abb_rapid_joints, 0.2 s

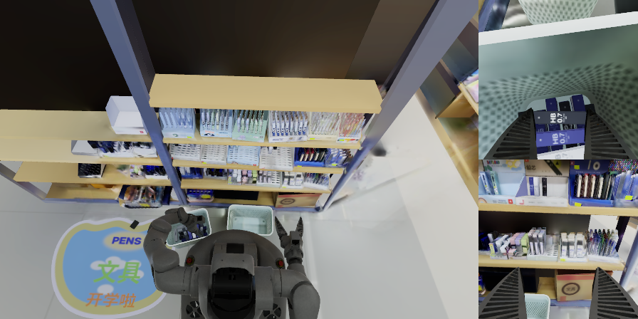R joints -128 3 9 -164 4 -17 5, 338 -270 539, 93 -2 -37, -1 -100 4, 117. L joints 1 34 114 -41 -36 -7 -32, 420 237 60, 4 -31 -95, -99 -12 0, 85. Camera -109 -12 1783, 54 0 -84, 2 -100 1
T_ROB_R: MoveAbsJ [-128.2,3.2,8.9,-163.7,4.0,-16.7,5.2], vmax, fine, tool0;
T_ROB_R: g_MoveTo 116.6;
T_ROB_L: MoveAbsJ [1.3,34.2,114.3,-41.2,-35.7,-7.4,-32.2], vmax, fine, tool0;
T_ROB_L: g_MoveTo 84.6;

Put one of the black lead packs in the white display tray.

T_ROB_L: MoveAbsJ [-1.3,37.5,115.5,-48.1,-35.4,-4.2,-30.8], vmax, fine, tool0;
T_ROB_L: g_MoveTo 59.8;
